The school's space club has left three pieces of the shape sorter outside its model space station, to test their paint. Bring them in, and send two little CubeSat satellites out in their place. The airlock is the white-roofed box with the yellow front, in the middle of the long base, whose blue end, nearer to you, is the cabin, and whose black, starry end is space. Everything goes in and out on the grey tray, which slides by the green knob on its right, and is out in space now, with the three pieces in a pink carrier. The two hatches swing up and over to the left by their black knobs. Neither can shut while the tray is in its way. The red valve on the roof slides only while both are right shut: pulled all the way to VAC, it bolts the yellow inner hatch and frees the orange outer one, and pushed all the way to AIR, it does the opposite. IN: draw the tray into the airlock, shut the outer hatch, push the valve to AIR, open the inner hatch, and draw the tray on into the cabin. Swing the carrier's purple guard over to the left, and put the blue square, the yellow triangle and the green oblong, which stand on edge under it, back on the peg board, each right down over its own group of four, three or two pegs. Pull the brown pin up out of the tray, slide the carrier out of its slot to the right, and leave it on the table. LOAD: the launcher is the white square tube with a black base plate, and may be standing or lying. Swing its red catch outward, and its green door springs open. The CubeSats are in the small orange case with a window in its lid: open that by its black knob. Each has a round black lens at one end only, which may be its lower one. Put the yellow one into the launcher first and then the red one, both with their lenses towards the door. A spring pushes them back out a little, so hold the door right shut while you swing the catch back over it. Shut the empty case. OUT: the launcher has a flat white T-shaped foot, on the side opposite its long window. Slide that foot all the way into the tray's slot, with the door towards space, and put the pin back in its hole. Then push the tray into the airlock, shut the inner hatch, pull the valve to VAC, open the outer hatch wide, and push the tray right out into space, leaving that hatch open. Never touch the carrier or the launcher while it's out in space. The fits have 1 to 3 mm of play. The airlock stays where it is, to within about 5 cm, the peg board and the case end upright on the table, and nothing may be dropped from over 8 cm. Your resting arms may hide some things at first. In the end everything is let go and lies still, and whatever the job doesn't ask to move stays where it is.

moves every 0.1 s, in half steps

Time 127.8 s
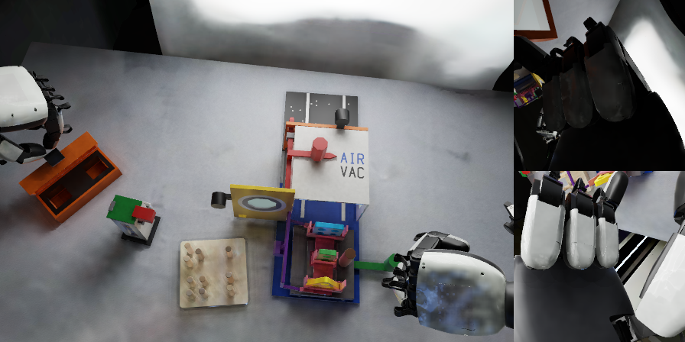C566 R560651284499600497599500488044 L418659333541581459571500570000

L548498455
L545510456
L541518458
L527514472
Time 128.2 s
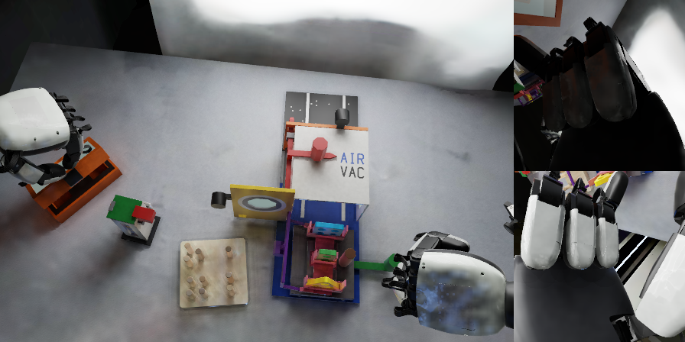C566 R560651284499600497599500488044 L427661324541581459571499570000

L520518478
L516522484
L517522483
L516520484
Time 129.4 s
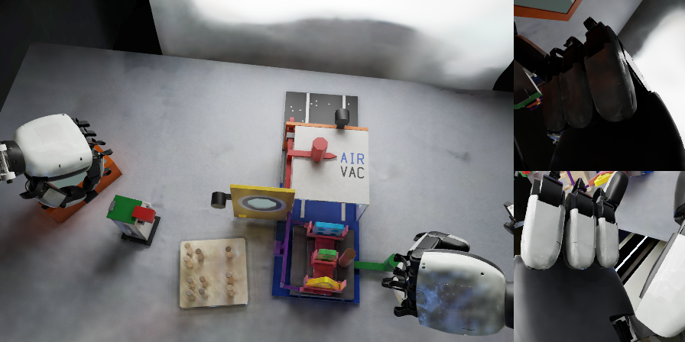C566 R560651284499600497599500488044 L433668319541581459571500570000

hold
hold
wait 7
L498480499
L497458501
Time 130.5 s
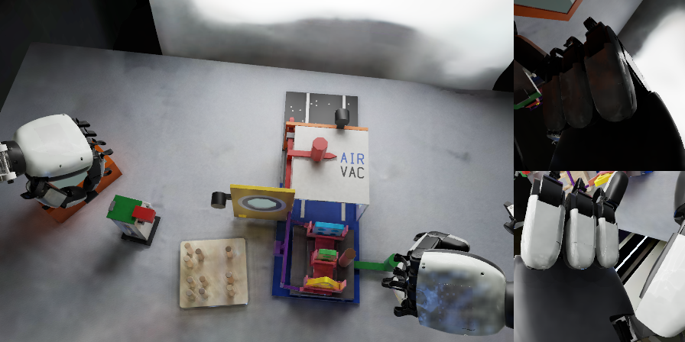C566 R560651284499600497599500488044 L433668319541581459571500571000

L519422496508496496514
L537392499518490491508
L566388490523482484508
L579396484523478484506
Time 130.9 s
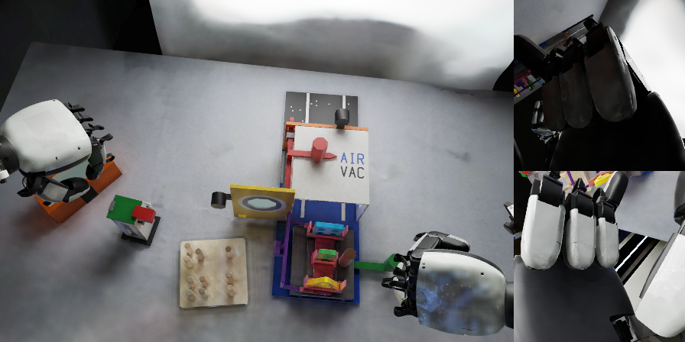C566 R560651284499600497599500488044 L441652317550582471564488576003

L595410476518474481509
L604420472516470480508
L611432470513470482511
L617440464505472482509
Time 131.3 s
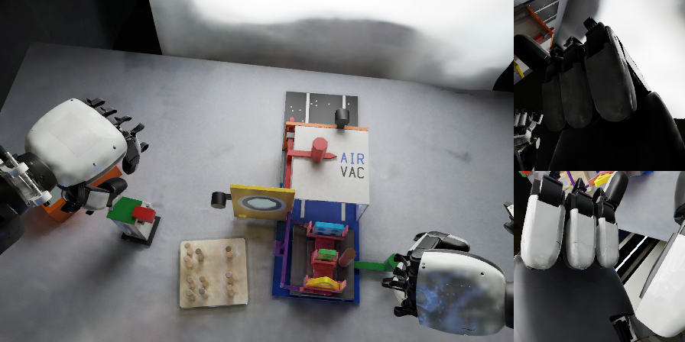C566 R560651284499600497599500488044 L459641314559580492547474584009

L615452463498476482511
L615462463493480478509
L617474464489484480511
L622484461485488483509
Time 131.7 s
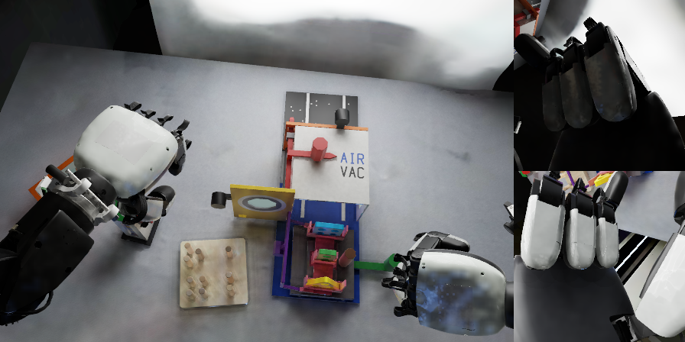C566 R560651284499600497599500488044 L476635309563578501532473591016

L635494460479494481512
L641500461478498482510
L643512463476506486511
L643524463476512488509
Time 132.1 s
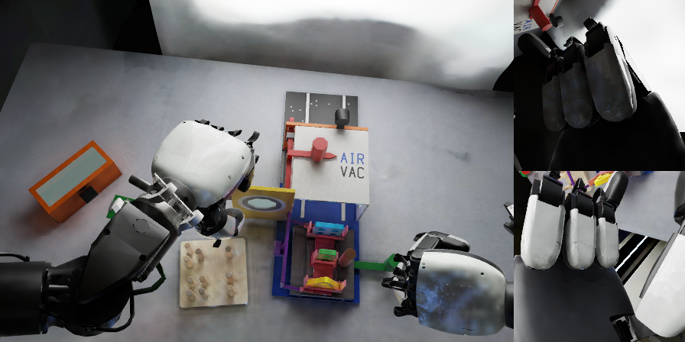C566 R560651284499600497599500488044 L496636304568573493528483594023

L633538466477518494508
L629548465479524495506
L618558467481528496505
L608566470483528496500
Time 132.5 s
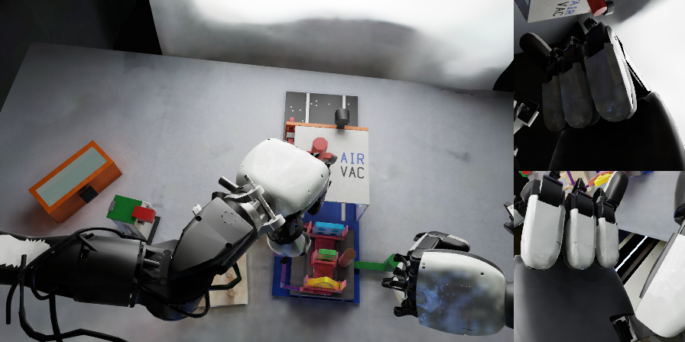C566 R560651284499600497599500488044 L519644298568568474541494591026

L590580475487526498500
L575588479491524499500
L551574486493518500500
L530554492496512502500
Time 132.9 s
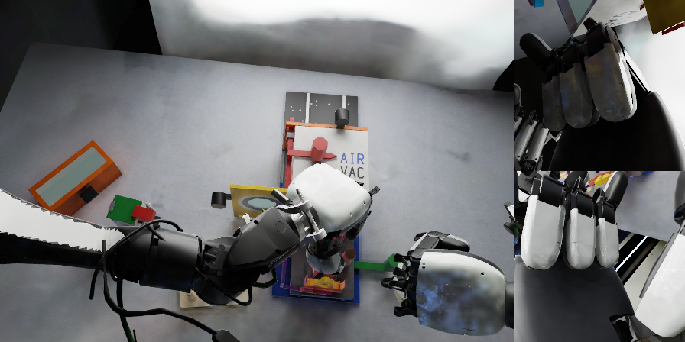C566 R560651284499600497599500488044 L534659294564564458556500583027

L513528499
L504512505
L498504506
L495502507
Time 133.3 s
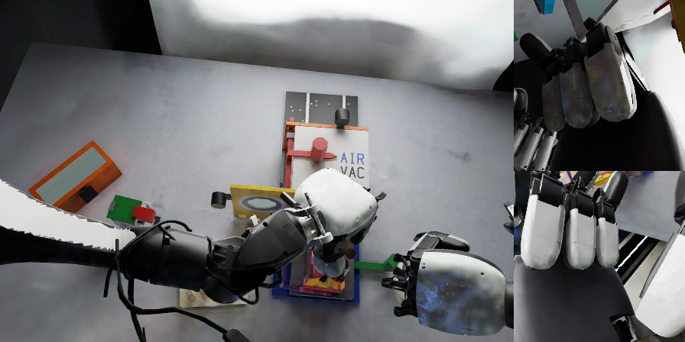C566 R560651284499600497599500488044 L535661293563564456557500582027

L495502507
L495502507
L495502507
L497502505
L498502503
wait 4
L506516499
L509532497
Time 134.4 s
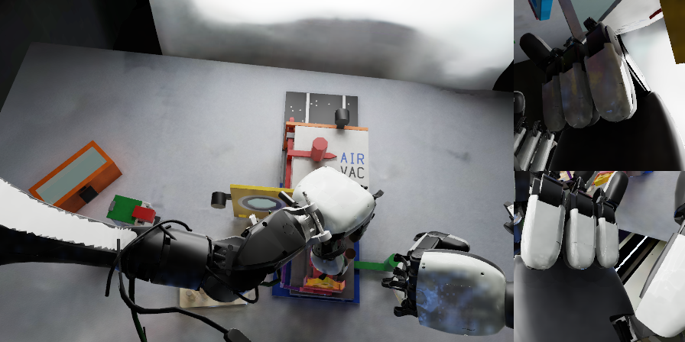C566 R560651284499600497599500488044 L535663295564564458556499583027

L509534494
L510528490
L507512493
L503506495
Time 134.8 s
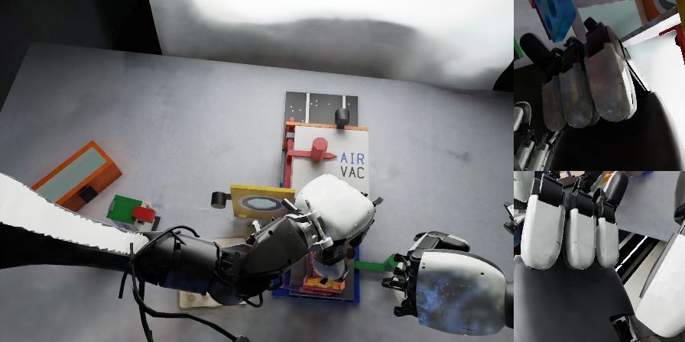C566 R560651284499600497599500488044 L536667294563565457556500583027

L502500497500500500471
L501500498500500500471
L502500497500500500482
L501500498500500500489
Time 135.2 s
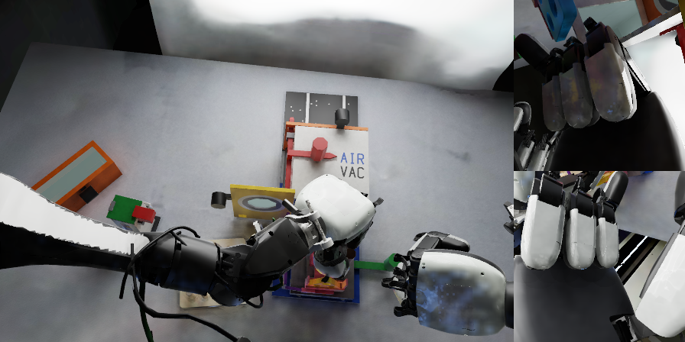C566 R560651284499600497599500488044 L536667294563565457556500583015

L501500498500500500489
L501500498500500500489
L501488498
L500476500
L500458500
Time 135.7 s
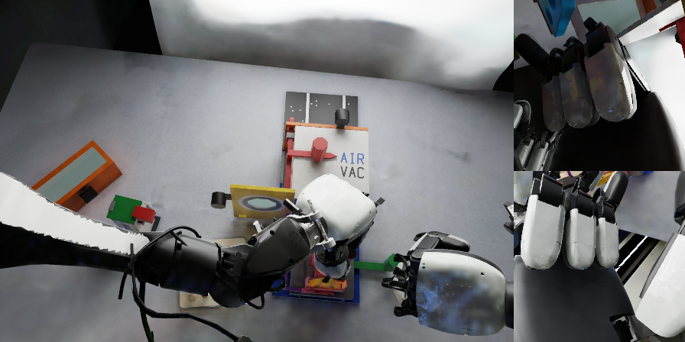C566 R560651284499600497599500488044 L536665293563565457556500583015

L502448501
L501462503
L499480504
L498494503
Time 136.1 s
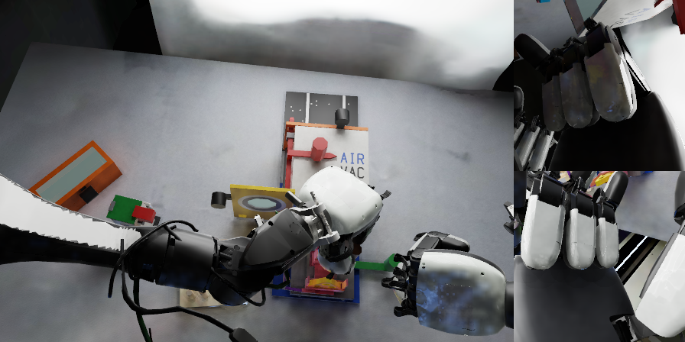C566 R560651284499600497599500488044 L537659293563565457556500583015

hold
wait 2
L502476508502498501490
L503454517503496502490
L503422534503492502490
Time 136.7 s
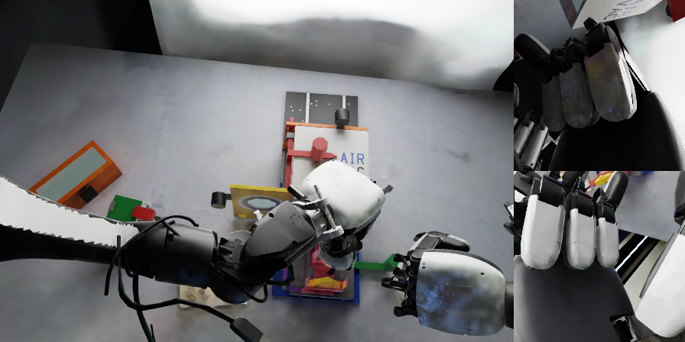C566 R560651284499600497599500488044 L537655295562567458555501583015

L498406545503488502490
R471500507 L481400562502482501490
R440502512 L464402573502480501490
R399508520 L441414578500478500490
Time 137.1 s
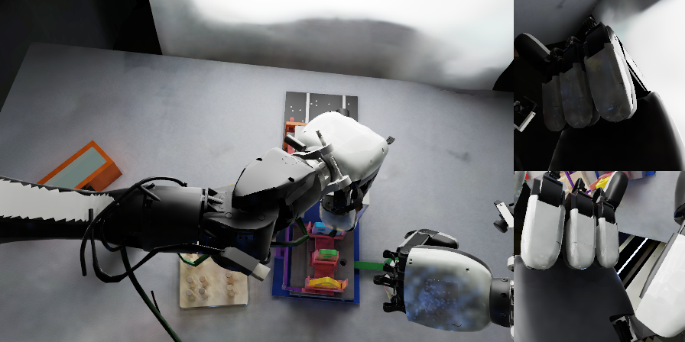C566 R556652285502600495599498486044 L533638305563569464548501588015

R375514523 L429424582501478498490
R368530523502496504500 L410444581499476497490
R368542523502496504500 L401456580501476496490
R394542512499494504500 L388478573499476494490
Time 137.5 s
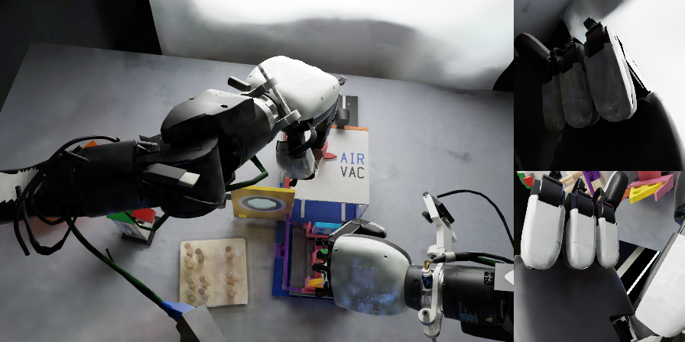C566 R537658290501600497599498485044 L518628317567569472537501593015

R419536505498494503500 L380492568498476492490
R454520500 L376518560498478492490
R482510502 L376538555499482494490
R494502501 L401540541499486497490
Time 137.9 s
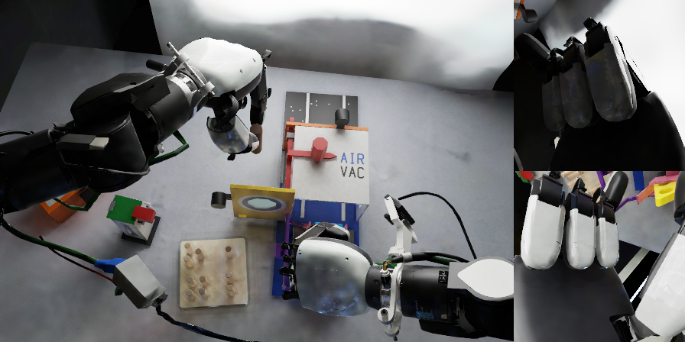C566 R528661290500600496599500488044 L498631327573565479527500596015

L425532531501490498490
L459516518
L481508506
L496502502
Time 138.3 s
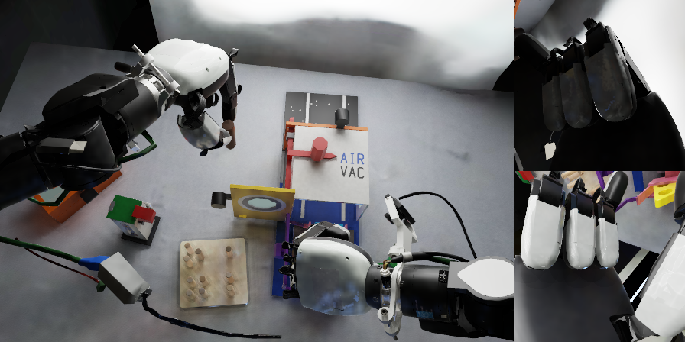C566 R528661290500600496599500488044 L491634330574565482524499597015

hold
hold
hold
R504522512
R506544523
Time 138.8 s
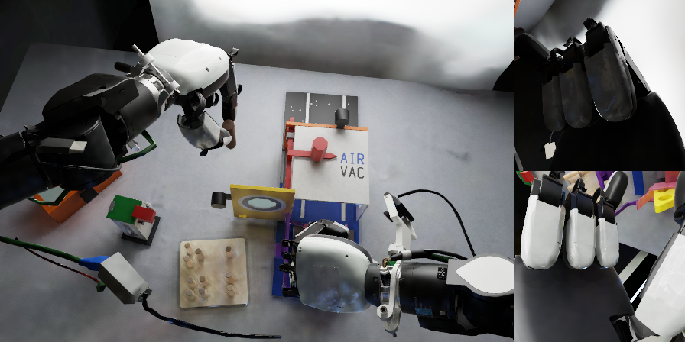C566 R528661292499600497599500488044 L491634330574565482525499597015

R505548521
R499540512
R493522503
R494510498
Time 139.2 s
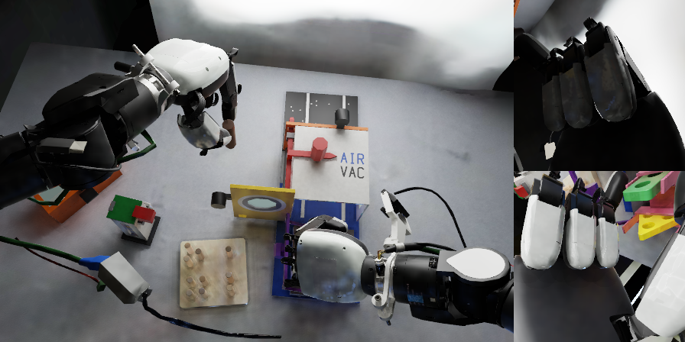C566 R530668295500600497599499487044 L491634330574565482525499597015

R497502498499498502460
R499500497499498502460
R501500498500500500466
R501500498500500500471
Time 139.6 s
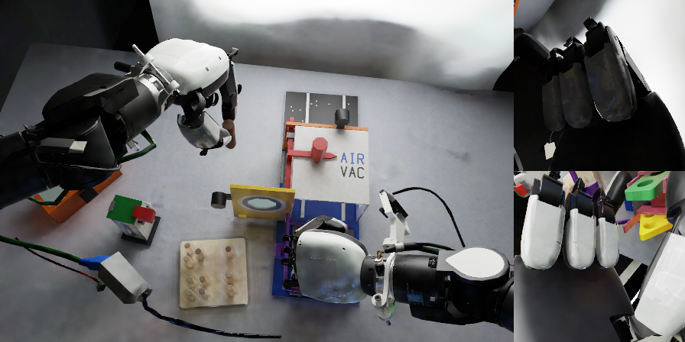C566 R529669295500600497599500488033 L491634330574565482525499597015

R499500497500500500471
R500500500500500500471
R511500498
R523500499
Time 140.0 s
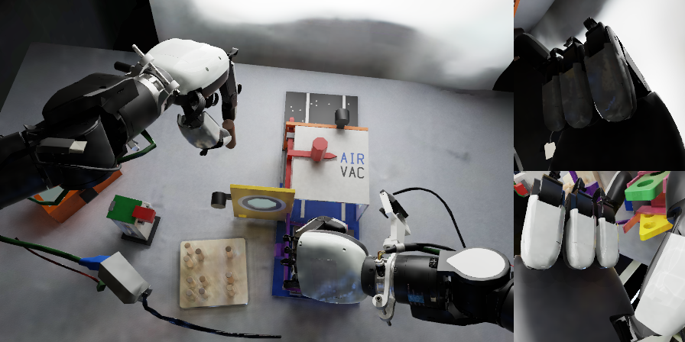C566 R530669295499600497599500489033 L491634330574565482525499597015

R536500498
R546500497
R550500498
R550500498
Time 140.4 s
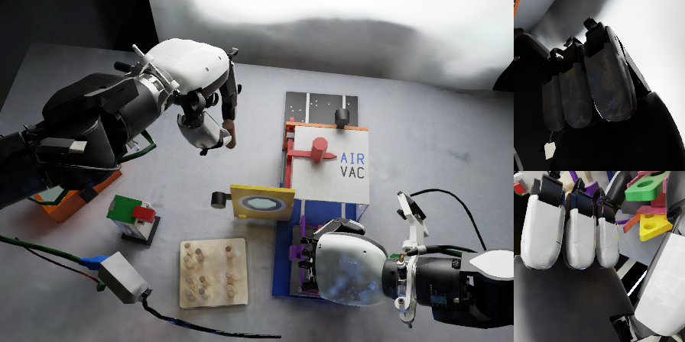C566 R536668294499600497599501489033 L491634330574565482525499597015

R536500498
R528492498
R523482499
R516466501
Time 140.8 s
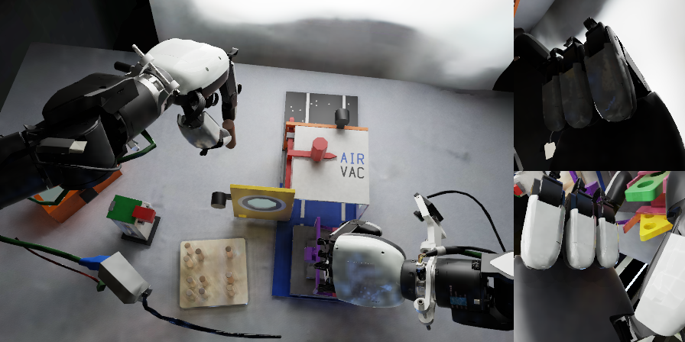C566 R541668293500600495599499488033 L491634330574565482525499597015

R509454504
R499462504
R498476506
R498490503
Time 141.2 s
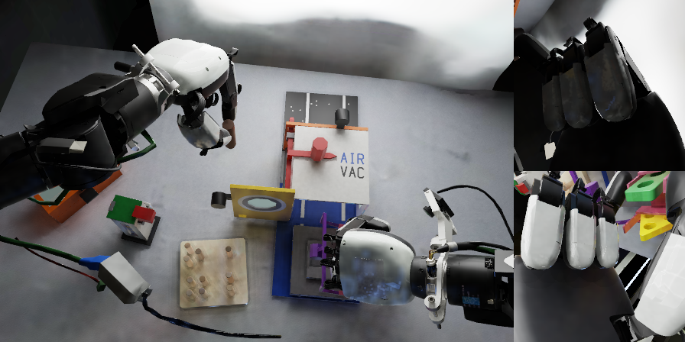C566 R542663293501600495599499487033 L491634330574565482525499597015

R498494503
R496494502
R496494502
R497496501
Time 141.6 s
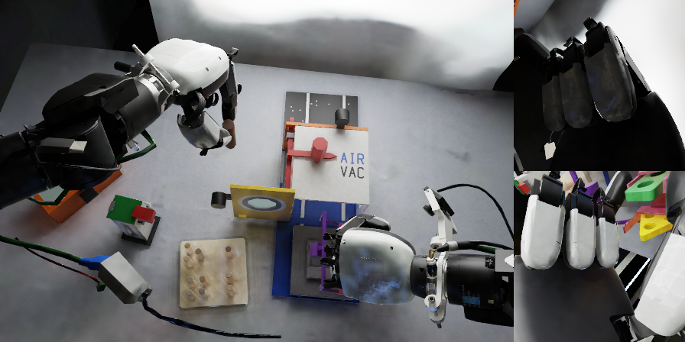C566 R542663294500600496599499487033 L491634330574565482525499597015

hold
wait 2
R516464477500486500490
R530430453502472501490
R553430437502460501490
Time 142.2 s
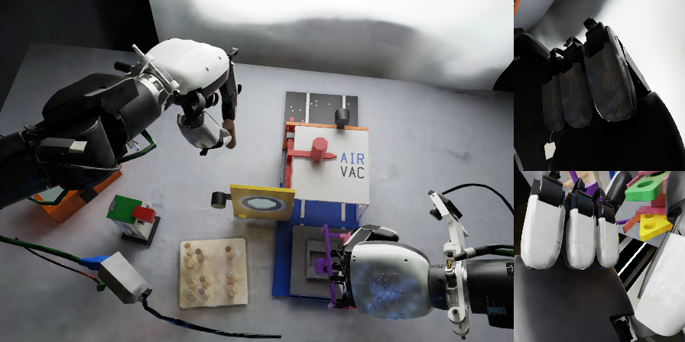C566 R544656287500600495600500502033 L491634330574565482525499597015

R571450432503458499490
R577492424501456498490
R579520421499458497490
R573560419493462495490
